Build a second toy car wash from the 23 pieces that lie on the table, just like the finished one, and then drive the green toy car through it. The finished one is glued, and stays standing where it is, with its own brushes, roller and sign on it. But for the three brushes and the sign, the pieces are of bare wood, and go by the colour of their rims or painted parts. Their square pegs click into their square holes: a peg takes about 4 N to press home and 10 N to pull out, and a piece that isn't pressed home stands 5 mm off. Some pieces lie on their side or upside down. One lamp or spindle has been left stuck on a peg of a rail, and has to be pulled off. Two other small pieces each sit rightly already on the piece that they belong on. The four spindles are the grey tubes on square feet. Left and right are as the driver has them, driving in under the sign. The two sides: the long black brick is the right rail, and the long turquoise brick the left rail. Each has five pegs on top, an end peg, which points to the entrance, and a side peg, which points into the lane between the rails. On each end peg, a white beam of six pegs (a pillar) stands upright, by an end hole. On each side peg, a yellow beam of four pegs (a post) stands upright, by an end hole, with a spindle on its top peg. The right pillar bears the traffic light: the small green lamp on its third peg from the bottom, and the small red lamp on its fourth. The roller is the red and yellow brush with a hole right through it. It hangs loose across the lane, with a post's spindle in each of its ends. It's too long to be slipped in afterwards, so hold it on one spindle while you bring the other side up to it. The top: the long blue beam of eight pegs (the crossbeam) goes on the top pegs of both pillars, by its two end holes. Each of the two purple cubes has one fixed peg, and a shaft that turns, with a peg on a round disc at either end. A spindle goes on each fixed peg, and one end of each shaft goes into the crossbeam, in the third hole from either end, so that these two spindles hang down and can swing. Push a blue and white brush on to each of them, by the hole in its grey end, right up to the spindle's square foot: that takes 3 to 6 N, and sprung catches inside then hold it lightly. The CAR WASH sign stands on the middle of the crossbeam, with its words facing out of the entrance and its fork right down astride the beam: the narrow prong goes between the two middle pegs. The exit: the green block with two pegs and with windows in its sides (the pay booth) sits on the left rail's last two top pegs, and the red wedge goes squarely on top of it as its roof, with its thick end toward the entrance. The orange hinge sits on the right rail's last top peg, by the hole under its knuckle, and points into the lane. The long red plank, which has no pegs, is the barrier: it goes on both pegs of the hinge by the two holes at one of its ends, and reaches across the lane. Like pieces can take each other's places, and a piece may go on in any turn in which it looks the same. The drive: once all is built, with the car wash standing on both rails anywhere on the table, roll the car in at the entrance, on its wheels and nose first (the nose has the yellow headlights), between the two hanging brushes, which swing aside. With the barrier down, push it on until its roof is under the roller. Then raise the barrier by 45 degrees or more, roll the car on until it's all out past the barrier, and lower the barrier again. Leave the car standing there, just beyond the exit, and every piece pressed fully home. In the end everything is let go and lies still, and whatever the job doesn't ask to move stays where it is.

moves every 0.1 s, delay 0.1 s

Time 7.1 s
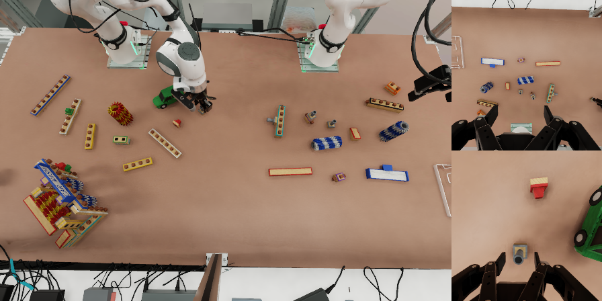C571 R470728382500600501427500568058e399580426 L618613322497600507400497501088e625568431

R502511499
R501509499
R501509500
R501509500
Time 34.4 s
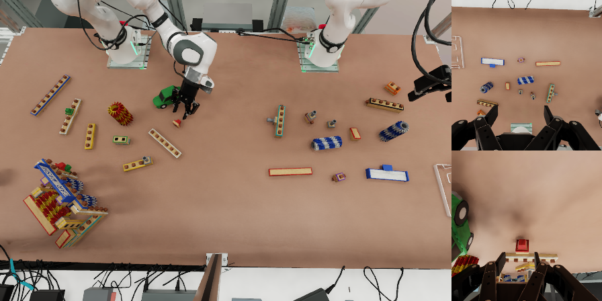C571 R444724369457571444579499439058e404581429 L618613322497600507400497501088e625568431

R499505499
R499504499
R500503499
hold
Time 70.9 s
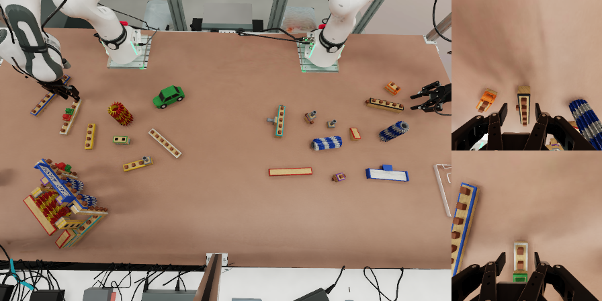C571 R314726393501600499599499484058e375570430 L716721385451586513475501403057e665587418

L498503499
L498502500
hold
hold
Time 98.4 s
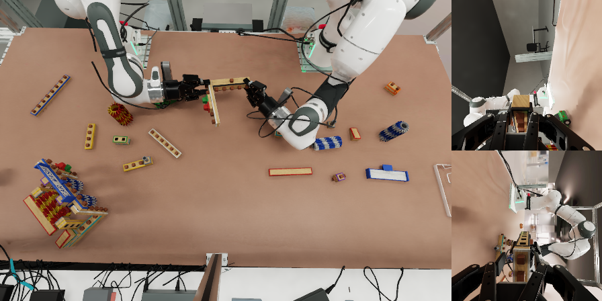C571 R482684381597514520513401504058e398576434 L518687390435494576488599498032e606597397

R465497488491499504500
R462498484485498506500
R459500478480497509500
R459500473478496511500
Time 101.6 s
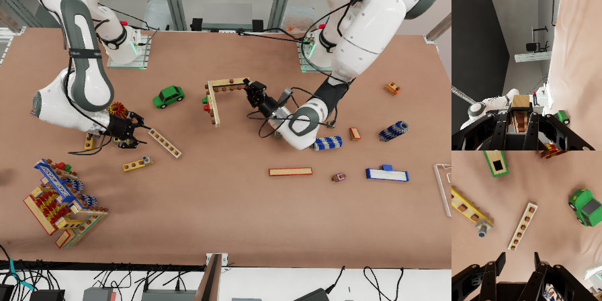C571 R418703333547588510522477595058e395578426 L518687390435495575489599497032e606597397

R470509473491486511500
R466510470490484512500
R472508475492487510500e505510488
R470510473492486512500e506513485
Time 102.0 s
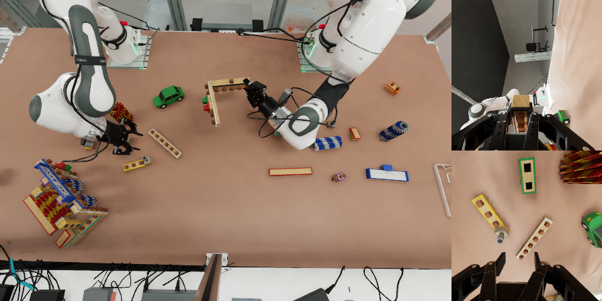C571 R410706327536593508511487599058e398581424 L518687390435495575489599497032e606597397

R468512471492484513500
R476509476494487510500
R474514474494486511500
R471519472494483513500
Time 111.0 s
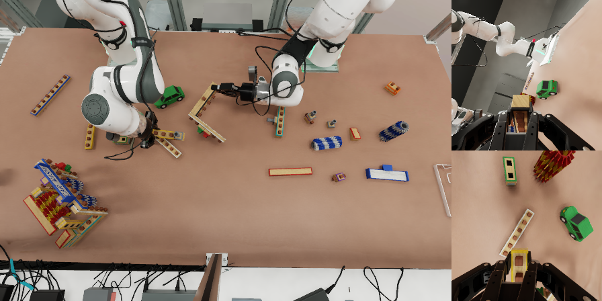C571 R432698338508596526515473595032e410585430 L483695387402510515514593534032e598585413

R523482525506509505490 L480493498510489498490
R526481524506509505490 L485488497508492499490
R527480525506510505490 L490483494507494500490
R531479528507511505490 L492480490507494500490
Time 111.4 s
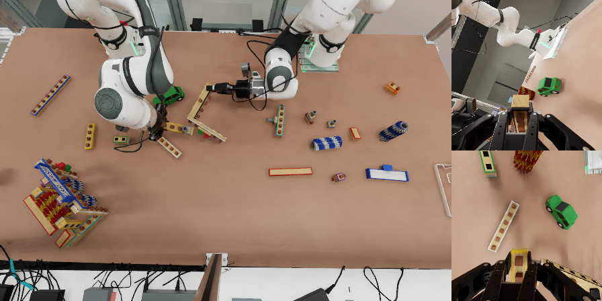C571 R441694345509595531524468592032e411584433 L479695386401512507514590540032e596584415

R524482523506508504490 L493481491506495501490
R527481524506509504490 L494484495505497501490
R530481525507510504490 L495487498504498501490
R535479528507512504490 L495490498504498501490
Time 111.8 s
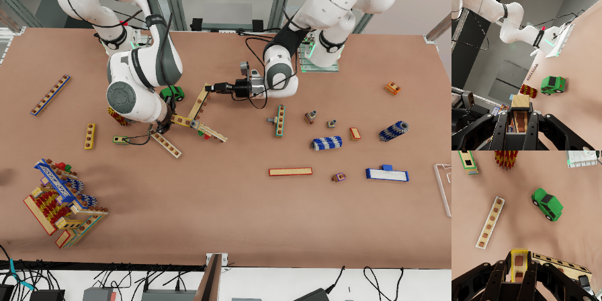C571 R449690351508593535531464588032e412584435 L478692385401512505513590542032e597583416

R530483523506509504490 L495491499504498501490
R531482524506509504490 L495491498504498501490
R532482525507510504490 L496492499503498501490
R533482526507511504490 L497494498
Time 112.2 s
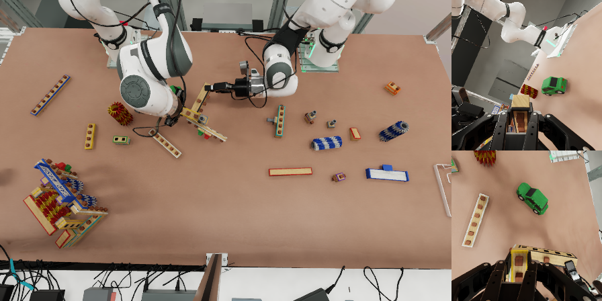C571 R458686357509591540539460583032e412584437 L477691385401511504512589544032e597582417

R528485522506509504490 L499496498
R524490520505508504490
R520494519505508504490e501500502
R517496517505507504490e501500502
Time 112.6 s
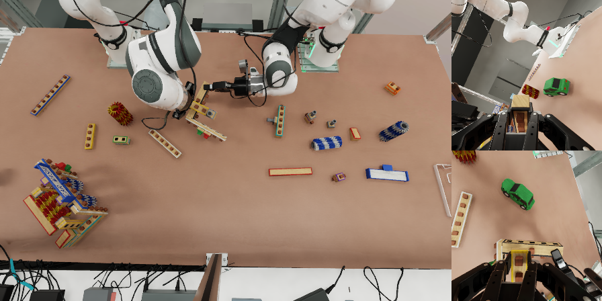C571 R466683363510590543545458579032e413584438 L477689384401511504511588545032e597582417

R515497516504506503490
R511496512504505502490
R507497510503505502490
R504500508502504502490
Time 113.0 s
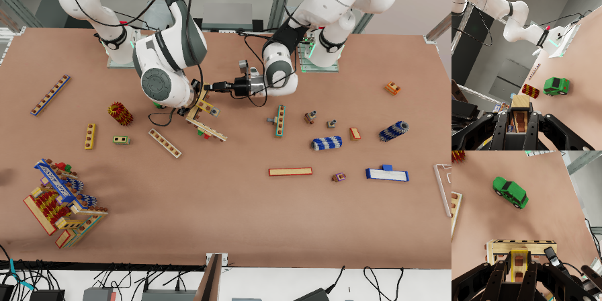C571 R469684366510589544548457576032e414584438 L477690384401511503511588545032e597582417

R504502509502504502490
R504505510502503502490
R503507510502503502490
R502507509502503502490
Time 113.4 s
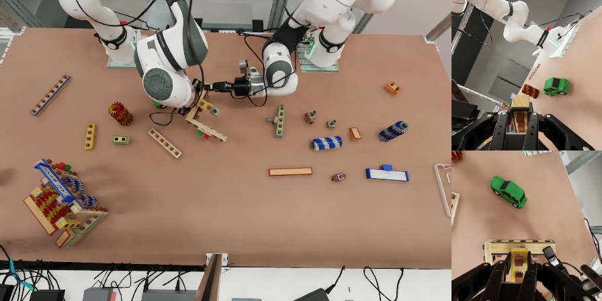C571 R470685367509589545548456576032e414584438 L477690384401511503511588545032e597582417

R501505507501504502490
R501504505501504501490
R502503504500504501490
R502503504500503501490
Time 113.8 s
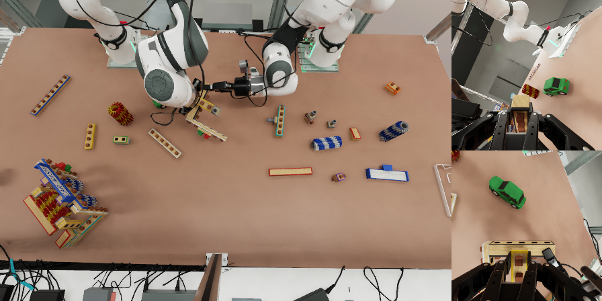C571 R469685368510588546548456576032e414584438 L477690384401511503511588545032e597582417

R502502504500503502490
R501502504500503502490
R501501503
R501500502
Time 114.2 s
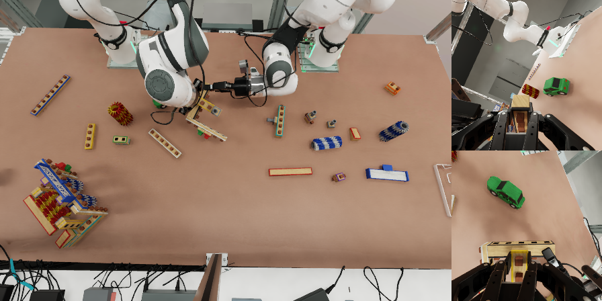C571 R470686368510588546551456574032e414584439 L477690384401511503511588545032e597582417

hold
R499498500
R498498499
hold
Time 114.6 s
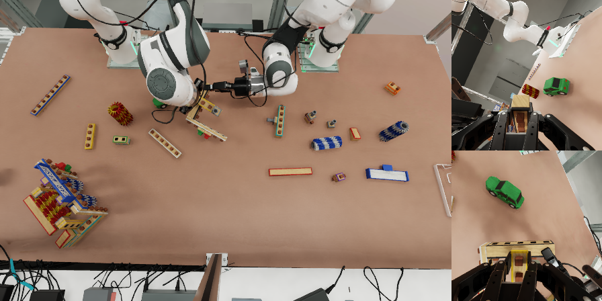C571 R470686369509589545551457574032e414584439 L477690384401511503511588545032e597582417

hold
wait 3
R501503501501498498490
R501505501501496497490
R500506501501496497490
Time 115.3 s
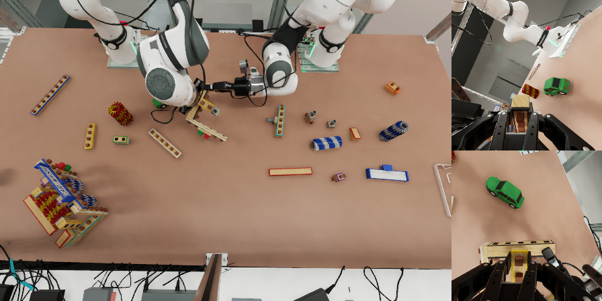C571 R470686369510588545551456574032e414584439 L477690384401511503511589545032e597582417

R500507501500496497490
R500506500500497498490
R501505499500497498490
R502504499
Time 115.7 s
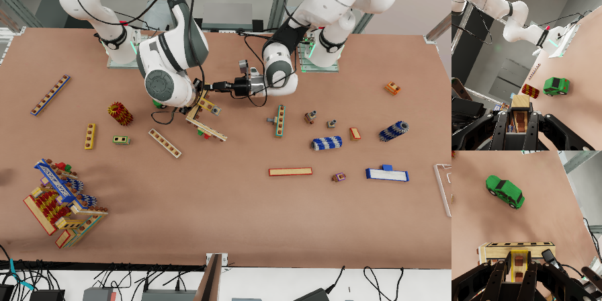C571 R470687369510588546549455575032e414584439 L477690384401511503511589545032e597582417

R502504498
R502504498
R502504498
R501504498
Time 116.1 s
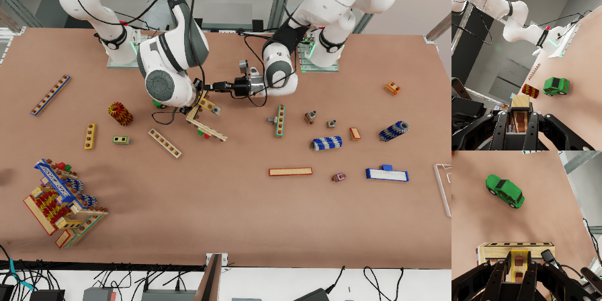C571 R470687370510588546548455575032e414584439 L477690384401511503511588545032e597582417

R500504497
R500504497
R499503497
R500502498
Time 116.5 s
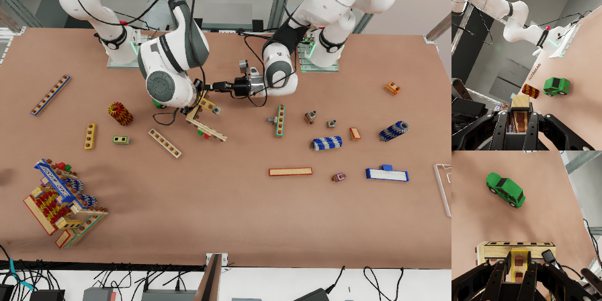C571 R470688369511588546547454576032e414584439 L477690384401511503511589545032e597582417

R501502499
R501502499
R501503499
R501503499
R501503499
R500503499
R500502499
R500502499
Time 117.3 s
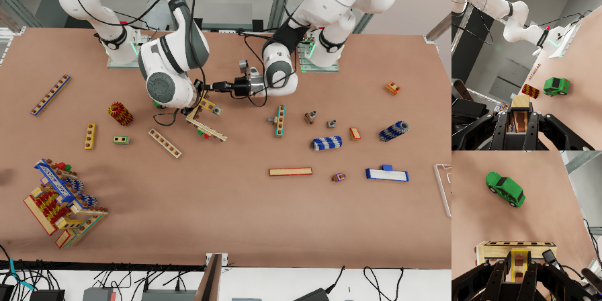C571 R471689370511588546547454576032e414585438 L477690384401511503511589545032e597582417

hold
R501501499
hold
R501500499
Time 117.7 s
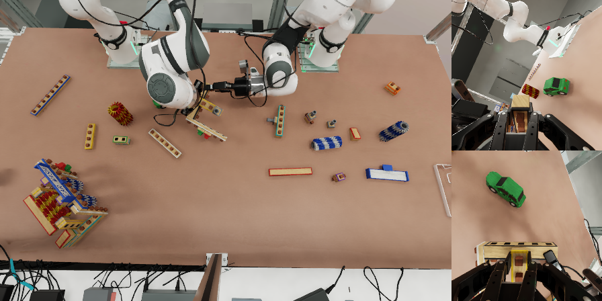C571 R471690369511588546547454576032e415585438 L477690384401511503511589545032e597582417

R501500499
R501501499
hold
R501501500
hold
R501501500
R501501500
R501502501
R501503502
R501504502
R500504502
R500503502
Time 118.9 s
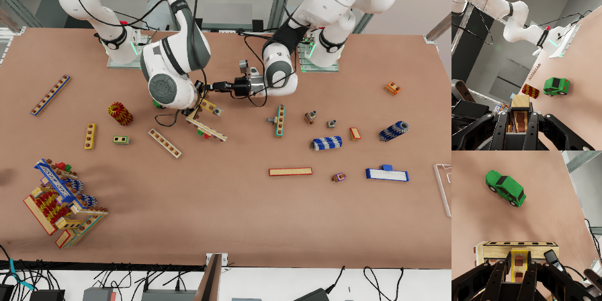C571 R471691370511588546547455576032e415585438 L477690384401511503511589545032e597582417

R500502502
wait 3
R499503503 L498495498
R499507506500500501490 L497491495499500502490
R499510508 L496486492499499503490
R499513510501500502490 L495482489498499504490
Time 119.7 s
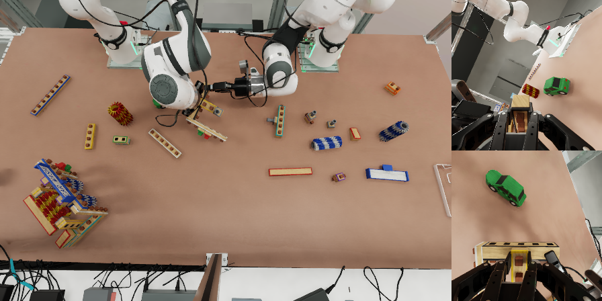C571 R471691370510588546547455576032e416586438 L477690384401511503511589545032e597582417

R499516513 L494477487497499505490
R499518515502499502490 L493473485497498506490
R499517514502499502490 L493474486497498506490
R499516515502499502490 L493473486497498506490
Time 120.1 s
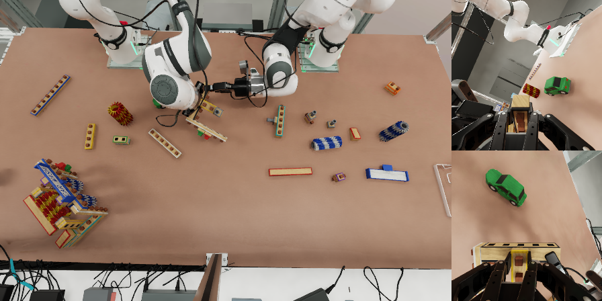C571 R471692370510588546547455576032e416586438 L477690383401510503510589545032e597582417

R499516514502499502490 L493473485497498506490
R499516514502499502490 L493473485497498506490
R499516514502499502490 L493473485497498506490
R499516514502499502490 L493473485497498506490
R499516515502499502490 L493473486498498506490
R499516515502499502490 L493473486498498506490
R499511511 L495481491499499504490
R499507509501500501490 L496487495500500502490
R499504507 L497493498
R499504507 L498493498501500501490
R500502505 L499497501
R500500504500500500490 L499500503501501500490
R500499503 L500503504502501499490
R500497502 L501505506
R500496501 L501508508502501498490
R500494500499501500490 L502510509503502497490
R500493499 L502513511503502497490
R500493499 L502513511503502497490
R500493499 L503513511503502497490
R500493499 L503513511503502497490
R500493499 L503513511503502497490
R500493499 L503513511503502497490
R500493499 L503513511503502497490
R500494500 L503514512503502496490
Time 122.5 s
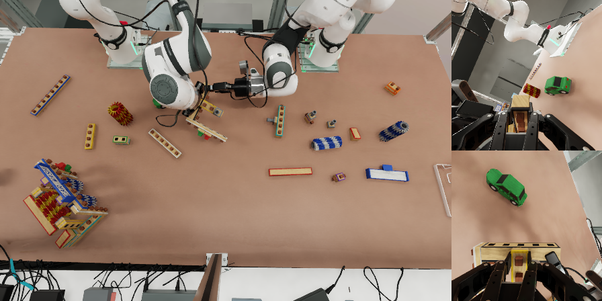C571 R471692369510588545547455576032e416586439 L477689383401510503510589544032e597582417

R500494500 L503514512503502496490
R500495500 L503514512503502496490
R500495500 L503515512503502496490
R500495500 L503515512503502496490
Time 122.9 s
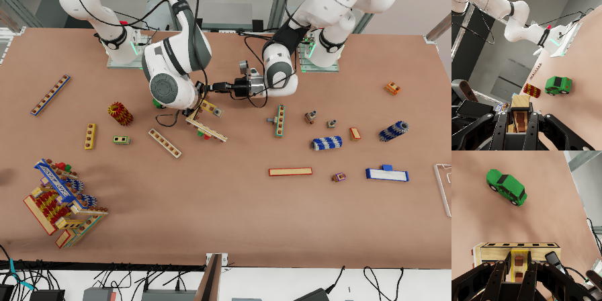C571 R471691369510589545547456576032e416586439 L477689383400509503510589544032e598582417

R500496500 L503515512503502496490
R501496501 L503516513503502496490
R501497501 L503517513503502495490
R501498501 L503517513503502495490
R501499501 L504518513503502495490
